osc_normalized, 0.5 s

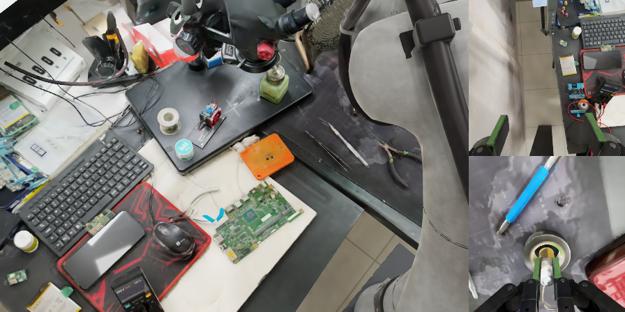R 290 -688 49, 0 0 -100, -21 -98 0, 18. L 347 236 387, 47 3 -88, 0 -100 -3, 91. Camera 136 -3 958, 31 -32 -89, -72 -70 0

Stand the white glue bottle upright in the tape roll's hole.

[-0.003, -0.005, -0.017, 0.000, 0.000, 0.000, 0.92, 0.000, 0.000, 0.000, 0.000, 0.000, 0.000, -1.00]
